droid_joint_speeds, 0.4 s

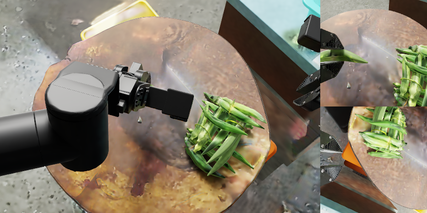R joints -96 -83 101 -121 -52 61 36, 401 -348 273, 15 22 -97, 82 -57 0, 25. L joints -82 26 -101 -110 1 55 -41, 501 -28 246, 40 -26 -88, -77 43 -47, 23. Camera 148 11 957, 39 -9 -92, -21 -98 0

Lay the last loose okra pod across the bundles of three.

[0.00, 0.00, 0.00, 0.00, 0.00, 0.00, 0.00, 0.76, 0.12, -0.14, 0.01, -0.33, -0.06, 0.37, 0.16, 0.84]
